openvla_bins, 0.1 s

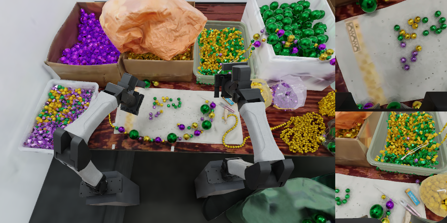R 259 -93 861, -4 -36 93, 100 -7 1, 73. L -168 7 922, 17 14 98, 93 31 -20, 36. Camera 958, -2 -46 -89

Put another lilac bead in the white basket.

128 128 128 128 128 128 251 139 132 139 128 128 130 128
